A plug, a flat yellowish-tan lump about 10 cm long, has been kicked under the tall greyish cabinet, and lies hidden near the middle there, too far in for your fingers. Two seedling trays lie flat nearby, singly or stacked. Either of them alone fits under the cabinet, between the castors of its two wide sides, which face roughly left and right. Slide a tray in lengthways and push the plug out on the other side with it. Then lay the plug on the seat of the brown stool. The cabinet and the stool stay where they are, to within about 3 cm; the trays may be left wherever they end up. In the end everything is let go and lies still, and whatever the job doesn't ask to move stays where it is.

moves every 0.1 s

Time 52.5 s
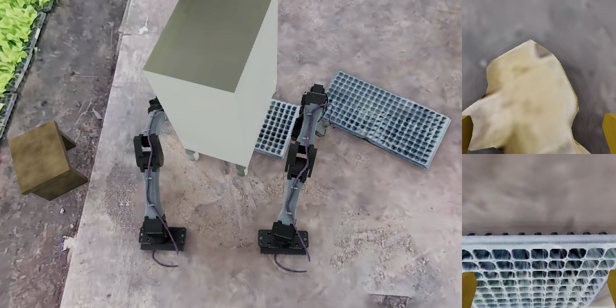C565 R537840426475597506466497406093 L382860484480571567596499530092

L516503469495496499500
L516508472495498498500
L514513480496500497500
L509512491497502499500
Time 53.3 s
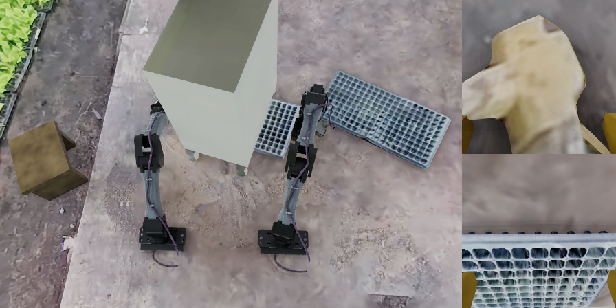C565 R537840426475597506466497406093 L382862481477573565594498535092

L502510501496504500500
L501506501497504500500
L500504503497504500500
L498503505497504500500
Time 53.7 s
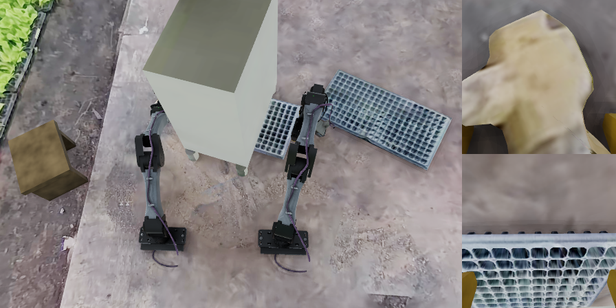C565 R537840426475597506466497406093 L382864482477574564594499535092

L499502506498505500500
L501501503498505500500
L501501501498505500500
L501501500499504500500
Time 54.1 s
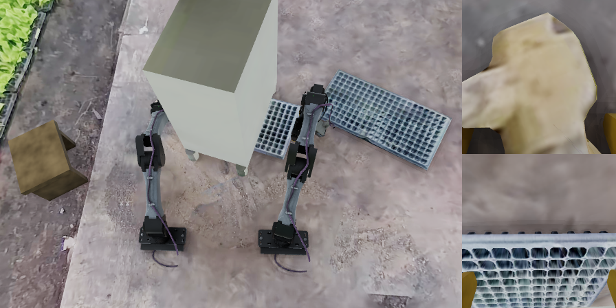C565 R537840426475597506466497406093 L382864483477574563594499535092

L501501500499504500500
L501501500499504500500
L501501500499504500460
L501501500499504500460
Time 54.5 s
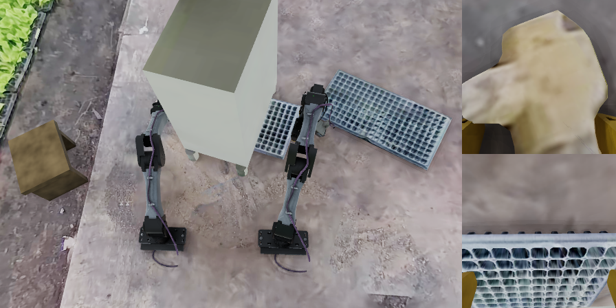C565 R537840426475597506466497406093 L382864483478574563594499535066

L501501500499504500460
L500501500499504501460
L500501500499504501460
L500501500499503500460
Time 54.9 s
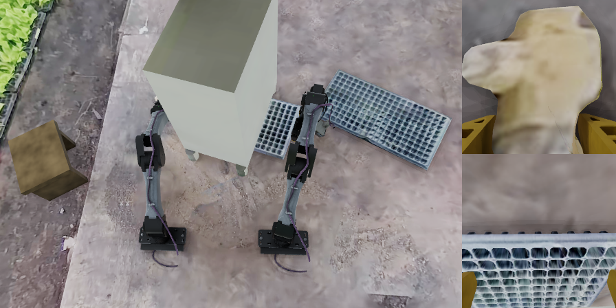C565 R537840426475597506466497406093 L382864483478574564594499534055

L500501500499503500460
L500501500499503500490
L500501500499503500490
L500501500499503500490
L500501500499503500490
hold
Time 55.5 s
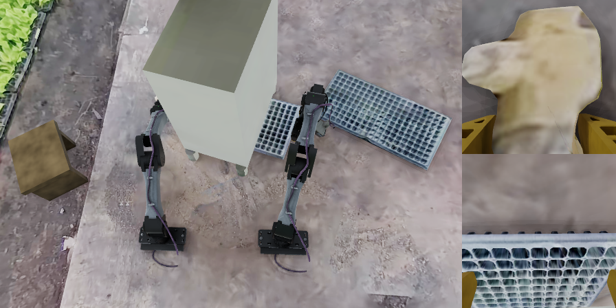C565 R537840426475597506466497406093 L382864483479574564595499533055

hold
hold
hold
hold
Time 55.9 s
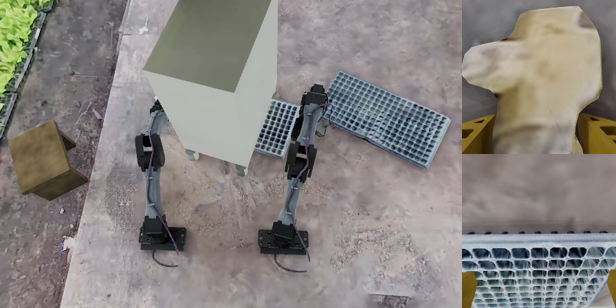C565 R537840426475597506466497406093 L382864483479574564595499531055

hold
L498495497
L495489495500498500490
L490478491500496500490
L485467488499495500490
L474450479499492500490
L463433471500489500490
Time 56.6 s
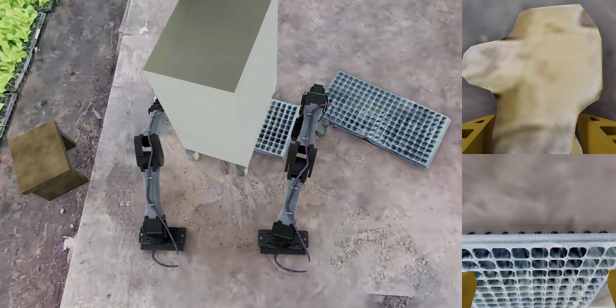C565 R537840426475597506466497406093 L380864480479577560594500533055

L468435476502489501490
L465423478507489501490
L479433489509491502490
L473429482509490502490
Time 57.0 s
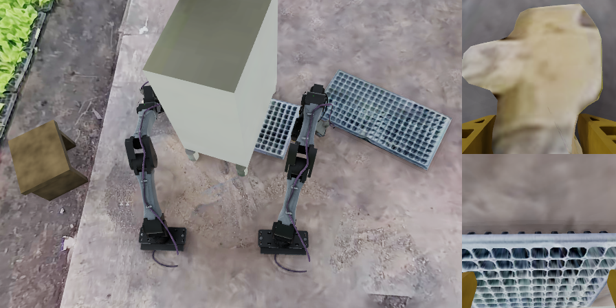C565 R537840426475597506466497406093 L370854473475580555592502539055

L467425478509488502490
L469433480509489502490
L460427477510487502490
L462431476510488503490
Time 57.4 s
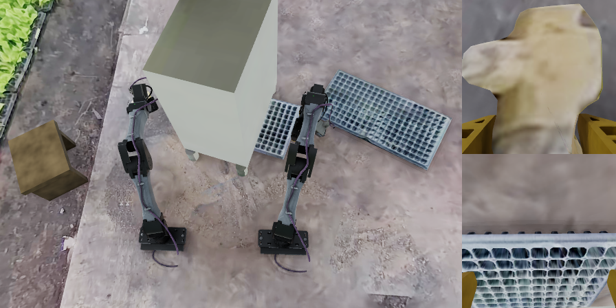C565 R537840426475597506466497406093 L362846468472580553590502544054

L464435473509488503490
L465437472509488503490
L475444480509491503490
L475446480509491503490
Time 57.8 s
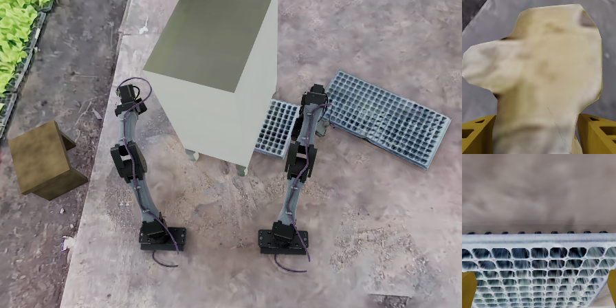C565 R537840426475597506466497406093 L350837461468580551586502551054

L473446477509491503490
L468445473509490503490
L474447478509491504490
L473445478510492504490
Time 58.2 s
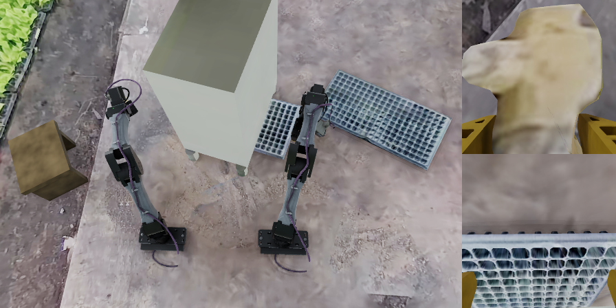C565 R537840426475597506466497406093 L340833455464580548582502557054

L474447477509492504490
L470447473509492504490
L476451478509494504490
L475450476509494504490
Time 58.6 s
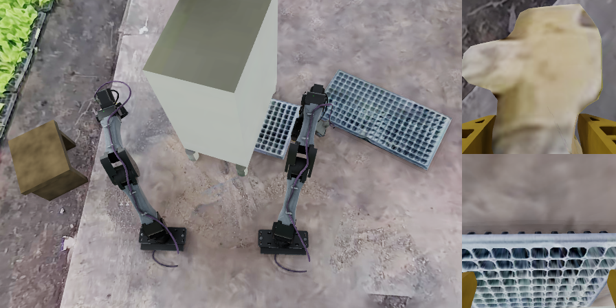C565 R537840426475597506466497406093 L331828449461579546578502563054

L475451476508494504490
L473451473508494504490
L479453479508495504490
L477451478509495505490
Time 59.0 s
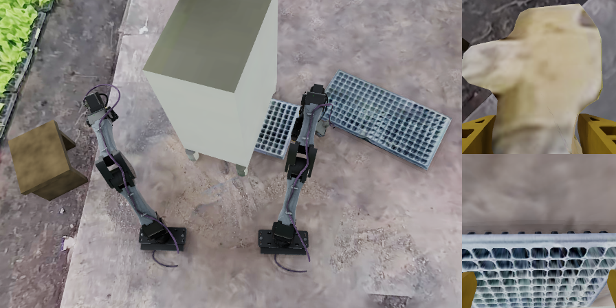C565 R537840426475597506466497406093 L322826442458580542573502568054

L476449478509495505490
L472446475510495505490
L477447480510496506490
L475445480511495507490
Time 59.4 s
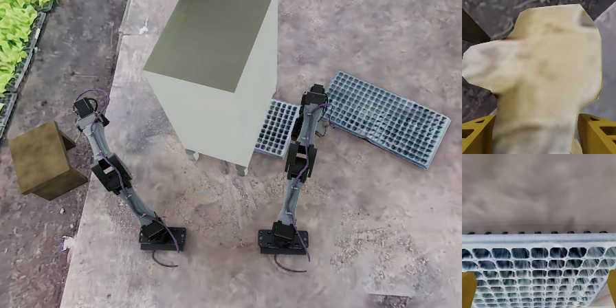C565 R537840426475597506466497406093 L313826435457582538570503572054

L475443480511495507490
L470442478511495507490
L477443483511496508490
L474445481511495508490
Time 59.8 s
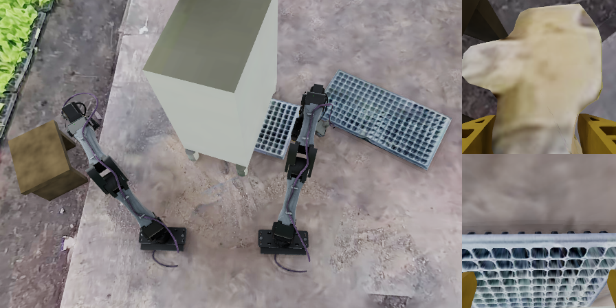C565 R537840426475597506466497406093 L303823428455582537565502576054

L474450480510495508490
L469449477510495508490
L476450483510496509490
L473454482509495509490
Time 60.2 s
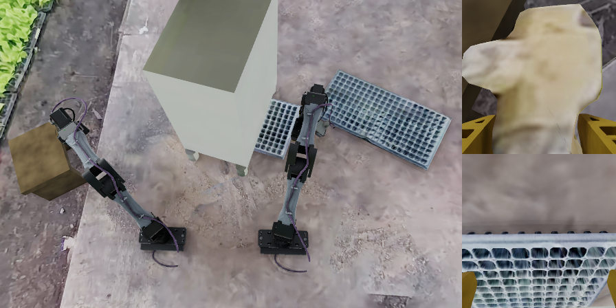C565 R537840426475597506466497406093 L294821421453581535561502579054

L473459482509496508490
L468460479509495508490
L474462485508496508490
L472469484507495508490
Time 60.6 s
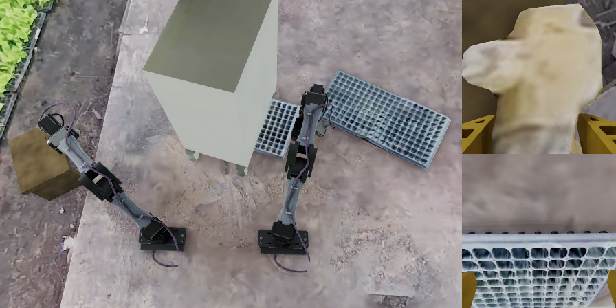C565 R537840426475597506466497406093 L286818415450580534557501582054

L471477484506495507490
L466484481505495506490
L472484488505496506490
L470489487505495506490
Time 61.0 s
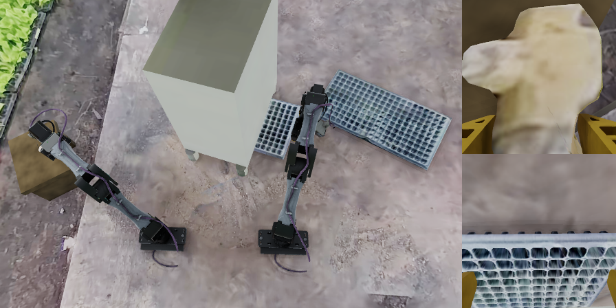C565 R537840426475597506466497406093 L278819408448579532553501585054

L471491487505495507490
L470491488506495508490
L469491490507495508490
L471492493507496509490
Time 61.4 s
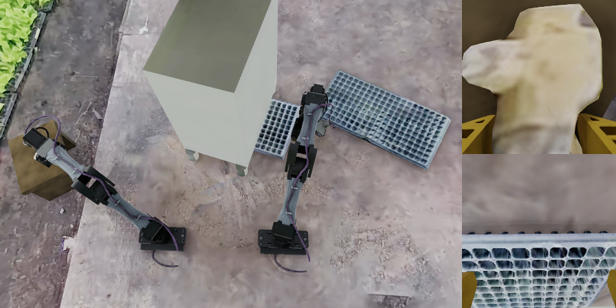C565 R537840426475597506466497406093 L270823401447580528548501588054

L475494497506497508490
L480492501506498508490
L484493502505498508490
L485492503505498508490
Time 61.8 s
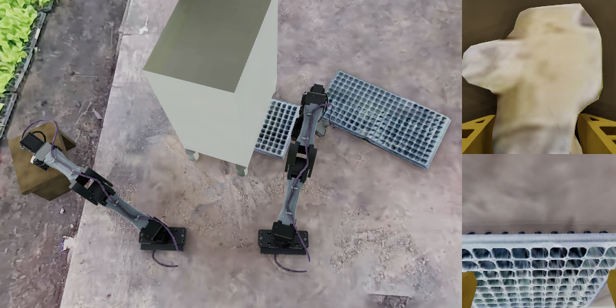C565 R537840426475597506466497406093 L266826400446579528546500589054

L486494502505498507490
L486495500505498507490
L486497499504498506490
L487498498504497506490
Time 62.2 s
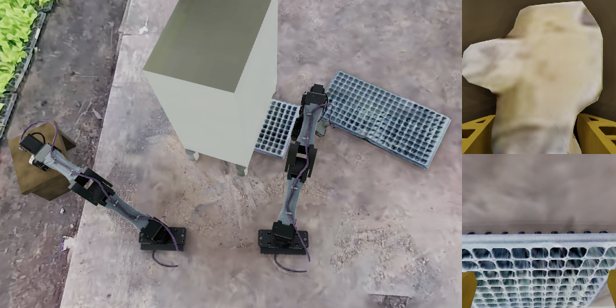C565 R537840426475597506466497406093 L264826399444578528545500589053

L488498499503497505490
L490498500503498505490
L491498500503498504490
L491498500503498504490
L492498500503498504490
L492498500503498504490
L492498500503498504490
L491498500503498504490
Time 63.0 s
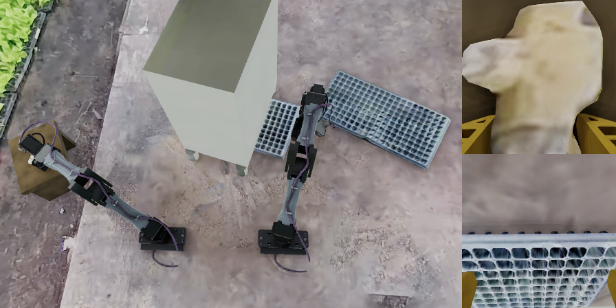C565 R537840426475597506466497406093 L264826399444577529545500589053

L492498500503498504490
L493498500502498504490
L494498500502498503490
L495498500502498503490
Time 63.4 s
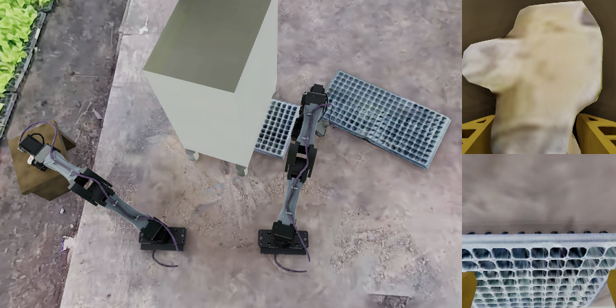C565 R537840426475597506466497406093 L263826399443577529545500589053

L495498500502498503490
L495498500502498503536
L495498500502498503536
L495498500502498503528
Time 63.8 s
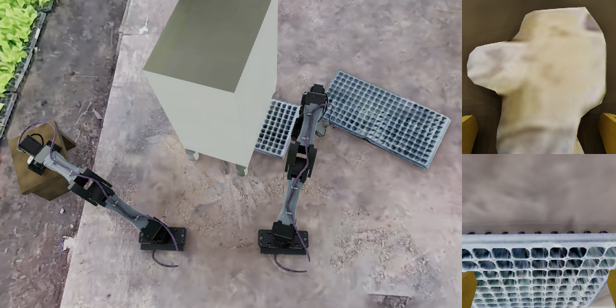C565 R537840426475597506466497406093 L262826399442576529544500590087

L498499502
L499498502
L500498502
L500498502
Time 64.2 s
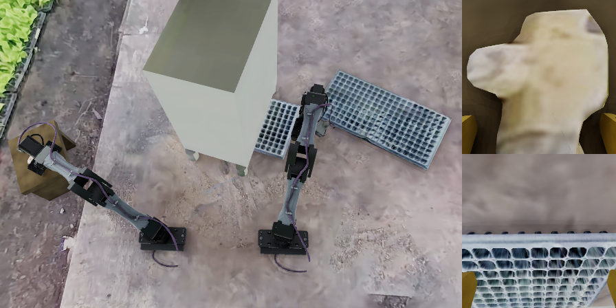C565 R537840426475597506466497406093 L261826399441575529544500590087

L500491501
L501484501
L502472500
L504460499
L509451497
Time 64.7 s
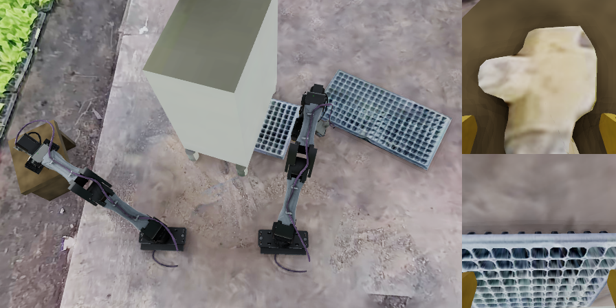C565 R537840426475597506466497406093 L261820399440574530544499590087

L515451495
L521455492
L525453490
L521461492
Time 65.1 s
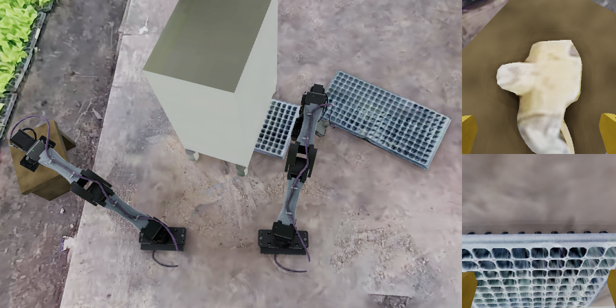C565 R537840426475597506466497406093 L263812398441575529544500590087

L517466494
L513472495
L511472496502499502500
L509470497503499504500
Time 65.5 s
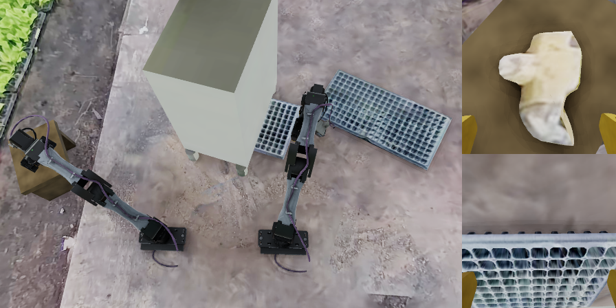C565 R537840426475597506466497406093 L265812396443578528544500590087

L508469499503499504500
L508469500503499504500
L508469500503499504500
L507471499503499504500
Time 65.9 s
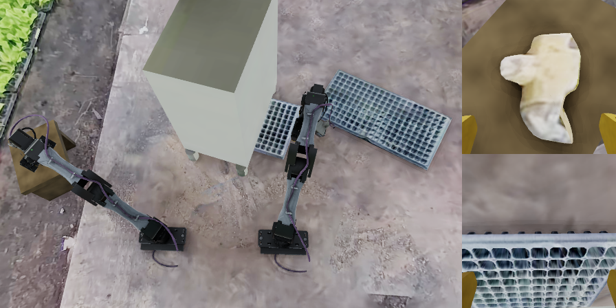C565 R537840426475597506466497406093 L265810396443577528544500590087

L507474499503499504500
L507474499503499504500
L507474500503499504500
L507474500503499504500
L507474500503499504500
L507474500503499504500
L507474500503499504500
L506475499503499504500
L506476497503499504500
L505480498502499503500
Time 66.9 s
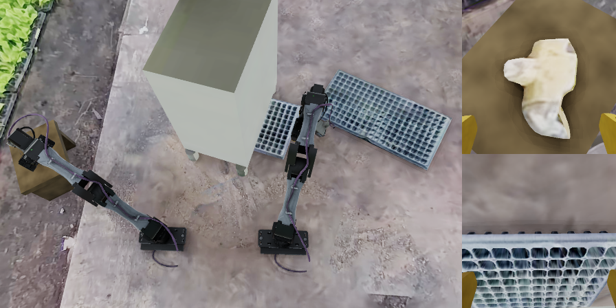C565 R537840426475597506466497406093 L266806396441576529544500590087

L503487499
L502494499
L502495500
L501495500
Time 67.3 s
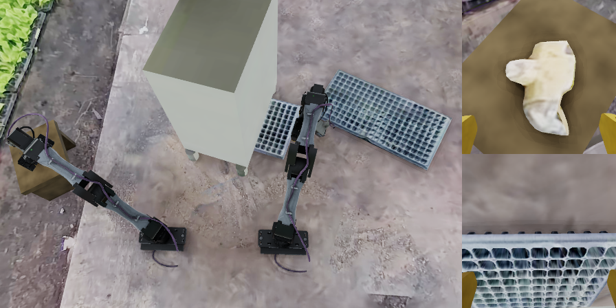C565 R537840426475597506466497406093 L266805396441575529544499590087

L501495500
L501495500
L501495500
L501495500
L501495500
L501495500
L501495500
L501495500
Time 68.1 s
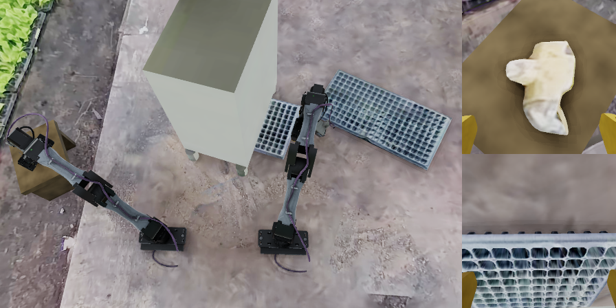C565 R537840426475597506466497406093 L267805396441575529544499590087

L501496500
L501497500
L500497500
L500497500
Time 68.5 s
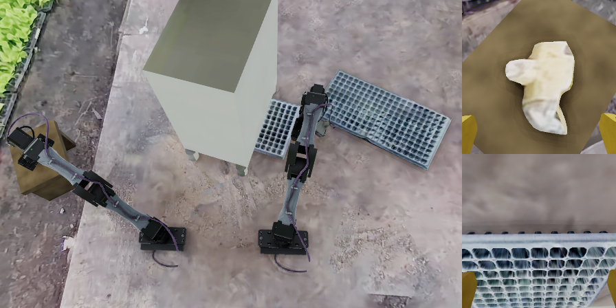C565 R537840426475597506466497406093 L267805396441575529544499590087

done
